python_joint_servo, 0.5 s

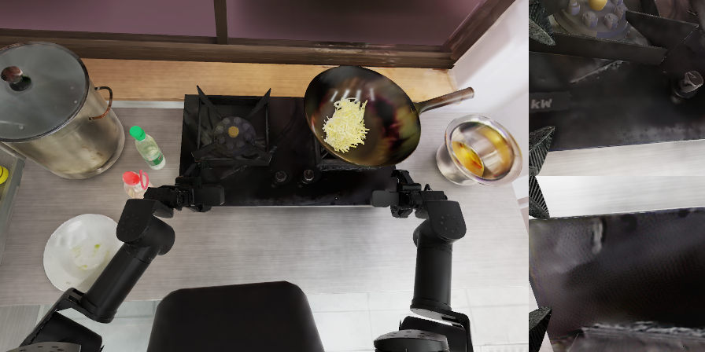R joints -2 -31 -15 -76 67 -17 58, 437 -532 93, 38 -11 -92, 92 1 39, 93. L joints -6 23 -31 -106 -48 24 -55, 456 68 134, 43 -41 -80, -89 -3 -46, 90. Camera 142 -9 1076, 33 -8 -94, -3 -100 8
right.servo_j([-0.037, -0.538, -0.261, -1.326, 1.165, -0.291, 1.014])
right.gripper.move(0.093)
left.servo_j([-0.105, 0.399, -0.533, -1.843, -0.832, 0.411, -0.962])
left.gripper.move(0.090)

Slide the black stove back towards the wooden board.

right.servo_j([-0.062, -0.539, -0.255, -1.312, 1.160, -0.299, 0.998])
right.gripper.move(0.090)
left.servo_j([-0.116, 0.385, -0.550, -1.795, -0.827, 0.398, -0.962])
